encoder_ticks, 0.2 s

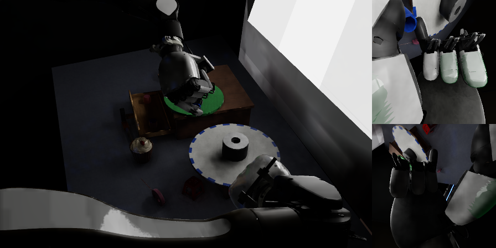R joints -19 -54 102 75 -80 160, 481 -312 142, 8 -6 -100, -4 -100 5, 70, tips 27 121 71, 30 27 78, 19 75 5, 35 73 -7, 50 72 -24. L joints 13 -73 86 112 -62 13, 478 66 124, 0 -4 -100, -22 -97 4, 19, tips 39 -99 65, 38 -54 68, 19 -76 8, 34 -74 -5, 46 -74 -24. Camera 222 -608 667, 25 73 -64, 95 -32 0
1831,1429,3205,2898,1133,3864,70,27,121,71,30,27,78,19,75,5,35,73,-7,50,72,-24,2191,1219,3030,3318,1340,2199,19,39,-99,65,38,-54,68,19,-76,8,34,-74,-5,46,-74,-24

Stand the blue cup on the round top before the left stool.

1831,1429,3205,2898,1133,3864,76,28,120,71,30,28,78,19,75,5,35,73,-7,50,72,-24,2174,1072,3178,3353,1322,2176,0,39,-99,65,38,-54,68,19,-76,8,34,-74,-5,46,-74,-24
